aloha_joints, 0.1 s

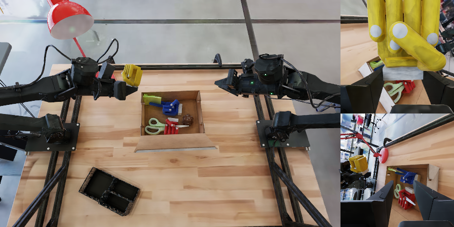R joints -22 48 42 -26 4 69, 124 -188 232, 38 75 -54, 13 -63 -77, 29. L joints 25 60 38 -9 6 -43, 130 139 204, 28 -82 -51, -53 -57 63, 48. Camera -253 8 834, 40 -2 -92, -2 -100 1
[0.438, 1.043, 0.670, -0.154, 0.099, -0.757, 0.61, -0.390, 0.841, 0.736, -0.459, 0.076, 1.199, 0.36]

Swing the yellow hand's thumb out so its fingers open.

[0.420, 1.082, 0.675, 0.013, 0.131, -0.883, 0.06, -0.390, 0.841, 0.736, -0.459, 0.076, 1.199, 0.36]
